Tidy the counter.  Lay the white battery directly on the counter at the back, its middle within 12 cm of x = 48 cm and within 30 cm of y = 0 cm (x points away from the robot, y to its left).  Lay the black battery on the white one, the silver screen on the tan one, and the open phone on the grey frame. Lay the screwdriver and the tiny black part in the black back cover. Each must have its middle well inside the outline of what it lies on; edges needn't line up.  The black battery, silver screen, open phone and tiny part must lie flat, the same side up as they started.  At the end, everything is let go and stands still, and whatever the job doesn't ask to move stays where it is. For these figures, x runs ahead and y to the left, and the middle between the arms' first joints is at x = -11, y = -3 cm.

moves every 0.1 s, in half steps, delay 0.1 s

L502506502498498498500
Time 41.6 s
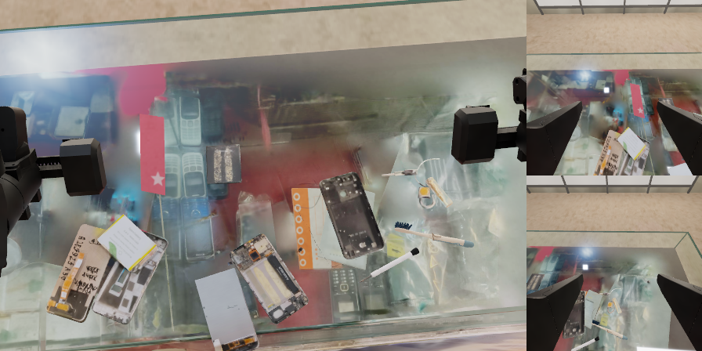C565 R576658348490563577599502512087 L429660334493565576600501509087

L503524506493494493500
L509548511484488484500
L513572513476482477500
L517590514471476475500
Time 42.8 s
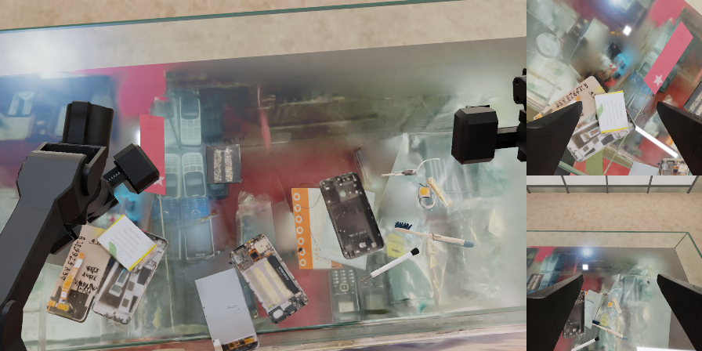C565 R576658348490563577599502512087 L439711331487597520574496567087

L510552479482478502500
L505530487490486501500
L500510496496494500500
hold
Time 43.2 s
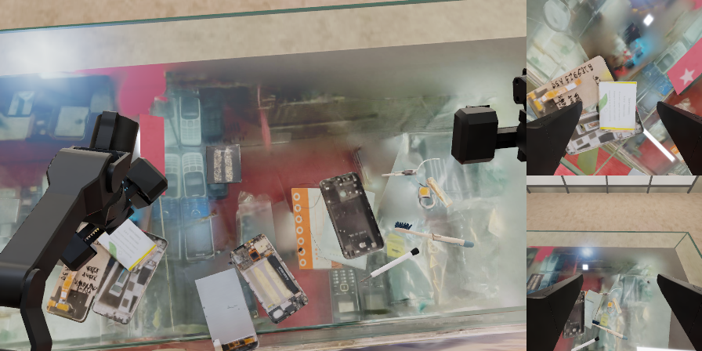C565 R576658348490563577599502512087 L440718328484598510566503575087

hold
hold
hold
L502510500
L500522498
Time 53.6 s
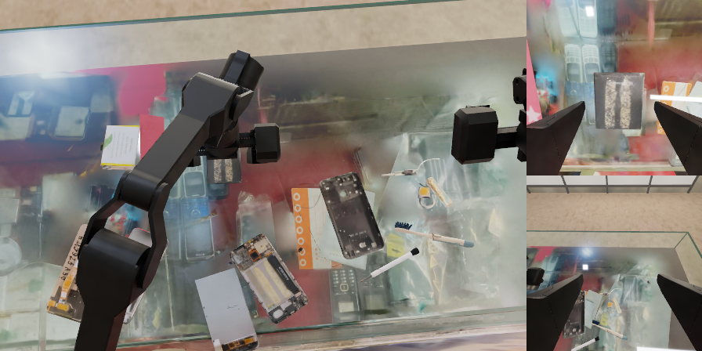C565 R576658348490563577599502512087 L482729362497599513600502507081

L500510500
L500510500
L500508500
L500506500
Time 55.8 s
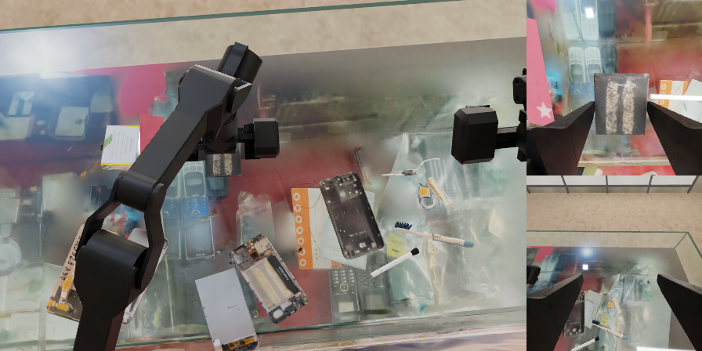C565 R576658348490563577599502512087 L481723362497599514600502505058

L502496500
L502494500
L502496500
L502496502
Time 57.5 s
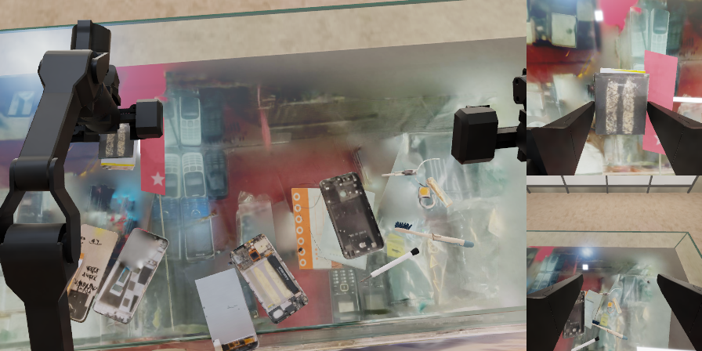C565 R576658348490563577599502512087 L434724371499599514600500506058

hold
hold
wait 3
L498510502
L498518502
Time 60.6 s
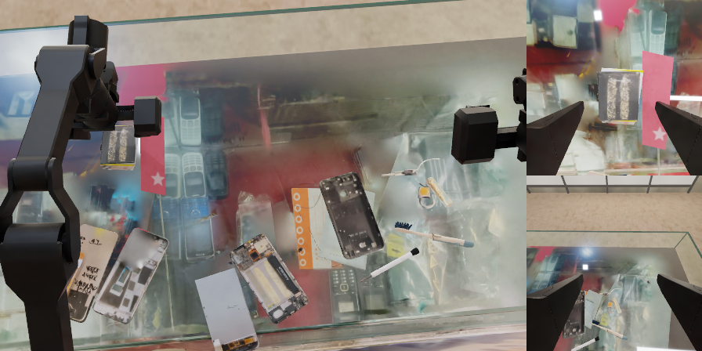C565 R576658348490563577599502512087 L434721371499599513600500505083

hold
L508498497
L534496486498498500500
L568494469496494498500
L598492448494492495500
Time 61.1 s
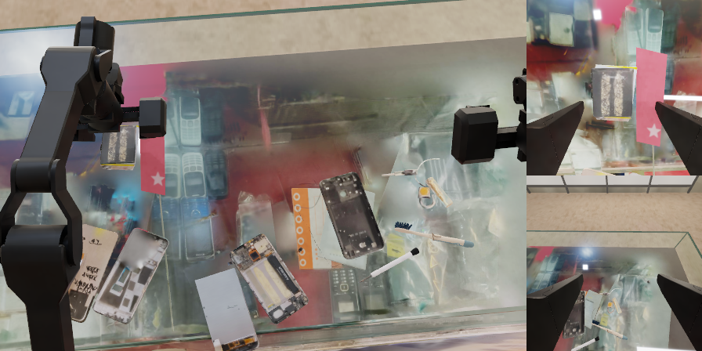C565 R576658348490563577599502512087 L441721368500599512600500506083

L615492426493490493500
L623492405492488495500
L623496385490486495500
L615500368490486497500
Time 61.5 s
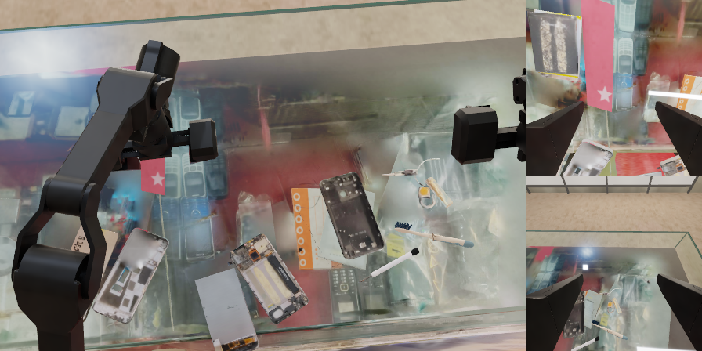C565 R576658348490563577599502512087 L464718350501600507599498514083

L602504354490486499500
L583506348490484499500
L563510348490486501500
L540514357492486501500
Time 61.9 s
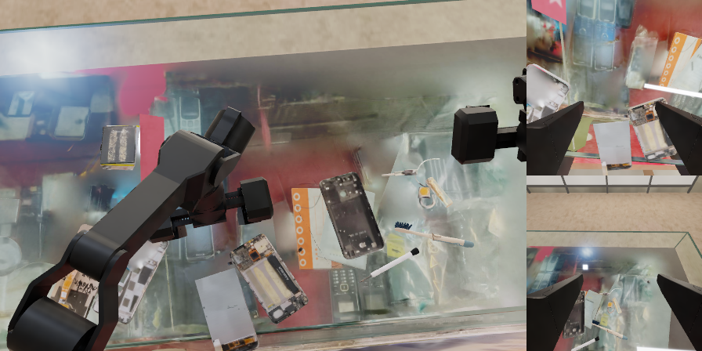C565 R576658348490563577599502512087 L482719320500600501597500525083

L524516374494488503500
L509516396496490504500
L502514424498492502500
L499508454
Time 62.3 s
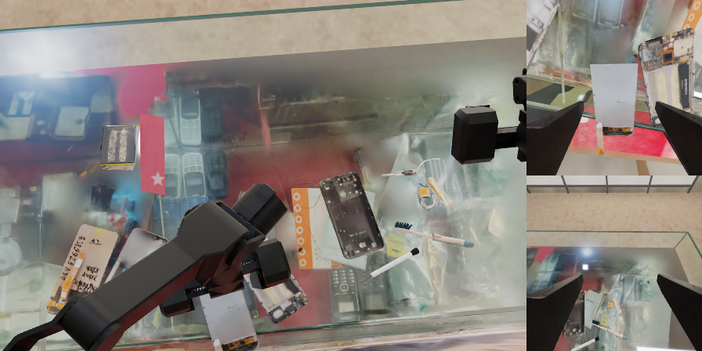C565 R576658348490563577599502512087 L485721299498600498595503531083

L500502482
hold
hold
hold
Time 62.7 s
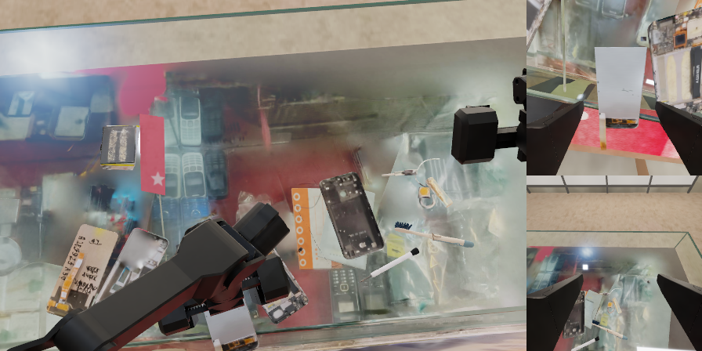C565 R576658348490563577599502512087 L485721297498600498595502532083

hold
L502512496500500500494
L505522492498500500494
L505528492
L505528494
L502526496
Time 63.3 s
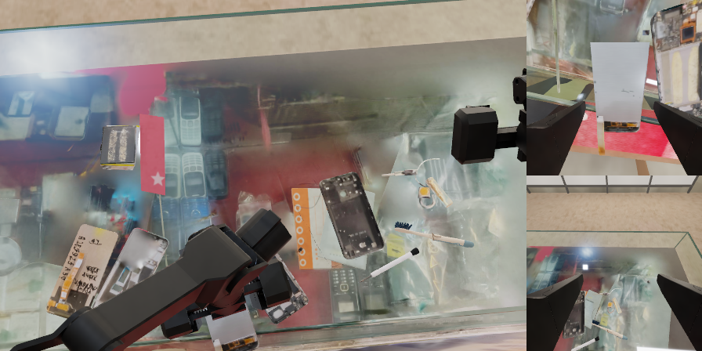C565 R576658348490563577599502512087 L485726296498600498595503532076

L500526498
L500518498
L500512500
L500510498
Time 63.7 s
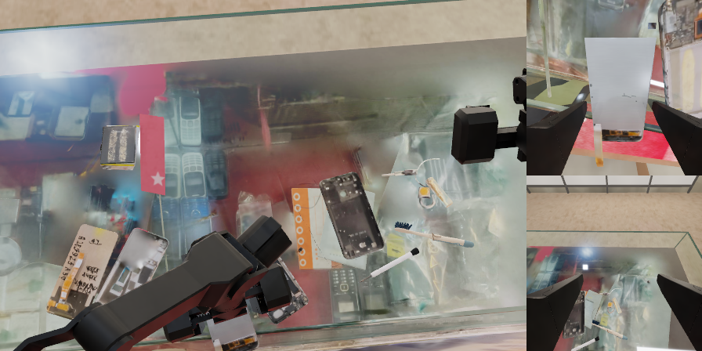C565 R576658348490563577599502512087 L485729295498600498595503532076

L500510498
L498508500
L498504500500500502482
L498504498500500502482
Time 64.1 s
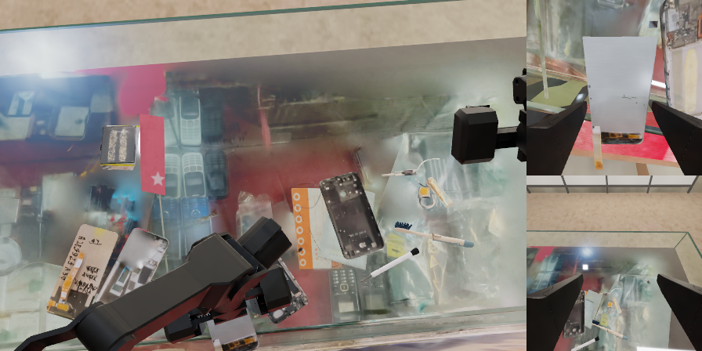C565 R576658348490563577599502512087 L486730295499600498595501532066

L498502498500500502493
L496504498500500502495
L496504498500500502495
L498502498500500502495
L498498498498500500505
L496492498
L500484498
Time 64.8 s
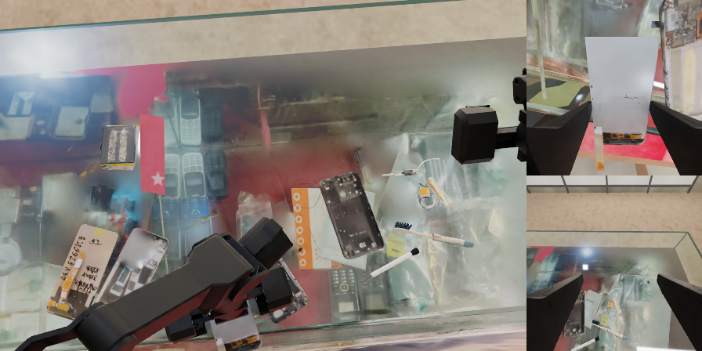C565 R576658348490563577599502512087 L485730295498600498595502532064

L500478500
L502474502502514500500
L502474502502528500500
L502474500500538500500
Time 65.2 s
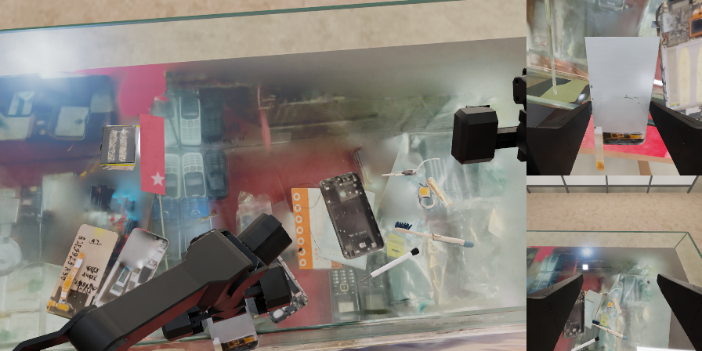C565 R576658348490563577599502512087 L485726295498600498597503524064

L502474500500542500500
L502484500500526500500
L502494502500508498500
hold
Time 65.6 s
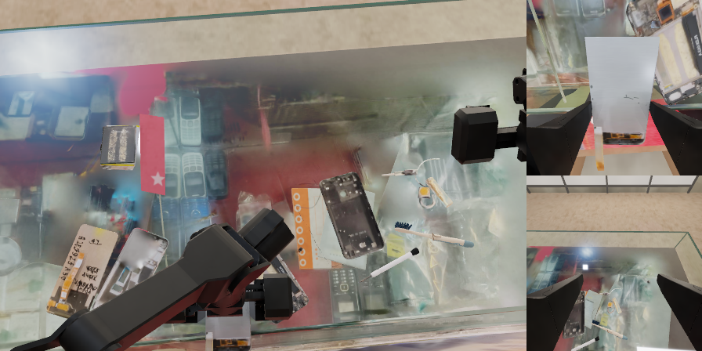C565 R576658348490563577599502512087 L485723295497600498600503505064

hold
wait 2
L498498502
L489500511502502500500
L475500523502504500500
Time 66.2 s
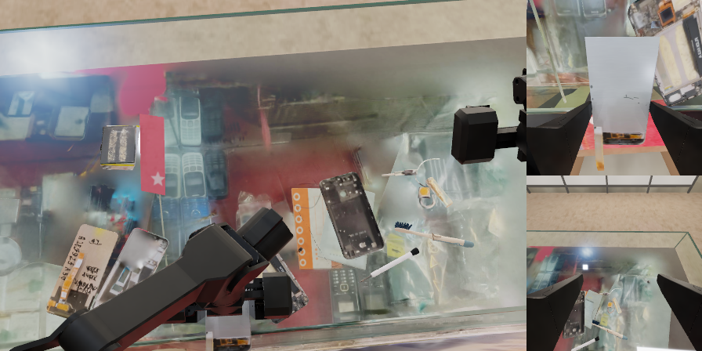C565 R576658348490563577599502512087 L485722296498600498600502506064

L460500532500508500500
L447500541500510500500
L437500545500510500500
L425502544500512500500
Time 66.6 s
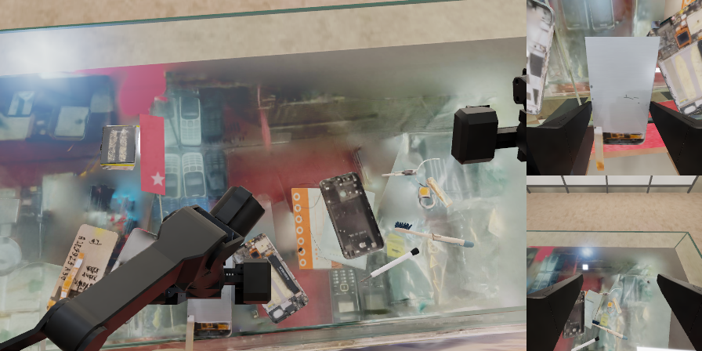C565 R576658348490563577599502512087 L475723303498600498600502500064

L417502543500514500500
L409502538500514500500
L404502534500514500500
L400502527500514500500
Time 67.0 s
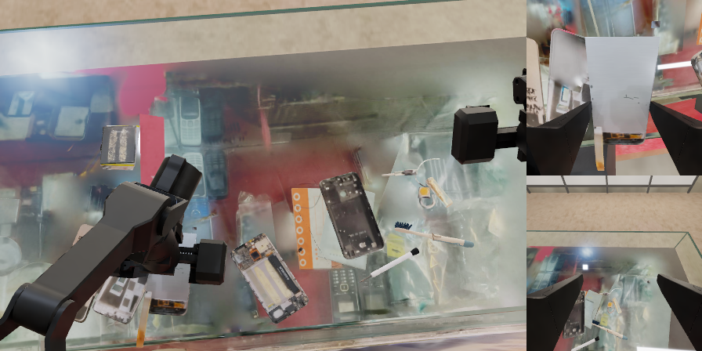C565 R576658348490563577599502512087 L457723311499600497600501490064

L399500519500514502500
L402500513500514500500
L409502506500514500500
L418502499500512500500
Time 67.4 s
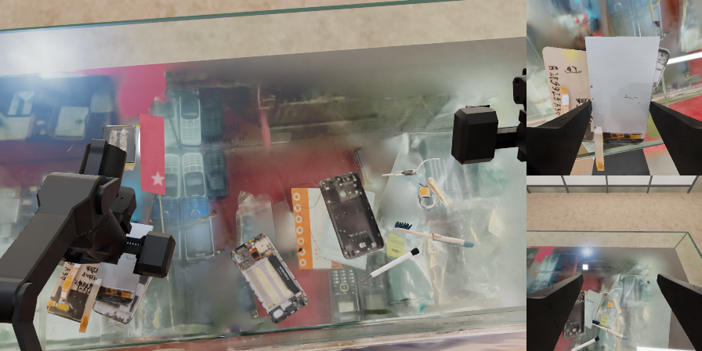C565 R576658348490563577599502512087 L438723314500600497598500480064

L428502496500510500500
L442500496500508500500
L458500493500506500500
L474500495
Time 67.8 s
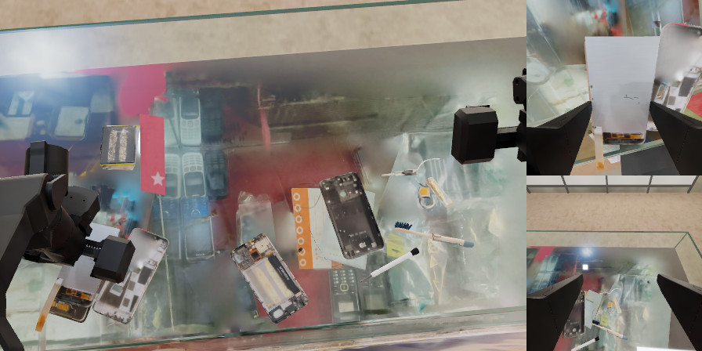C565 R576658348490563577599502512087 L426723313500600497597499475064

L490500497
hold
hold
hold
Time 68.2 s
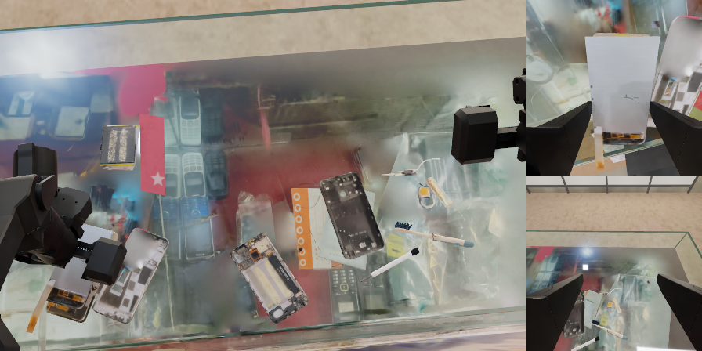C565 R576658348490563577599502512087 L425723313500600497597499474064

hold
L500508502
L500518502
L500524500
L500524498
L500516498
